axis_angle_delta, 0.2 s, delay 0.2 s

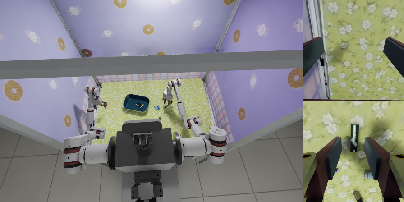R 511 -209 53, 1 0 -100, -59 -81 -1, 32. L 477 399 108, 2 -2 -100, -1 -100 2, 78. Camera -162 -27 1298, 50 -3 -87, -7 -100 -1

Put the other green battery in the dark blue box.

right position: -0.2 -0.2 -1.7; rotation: -0.03 0.05 -1.00 1.5; gripper: 3.3
left position: 0.0 0.0 0.0
